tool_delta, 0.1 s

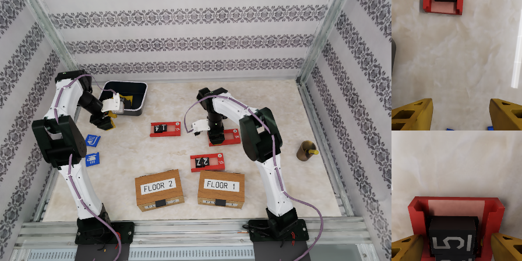R 60 865 553, 4 100 0, -13 1 99, 54. L -356 759 564, 37 93 3, 11 -1 -99, 46. Camera 893, -2 83 56, 100 3 0

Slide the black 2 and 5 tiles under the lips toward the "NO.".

R487499499500503502501 L500500500500500500501
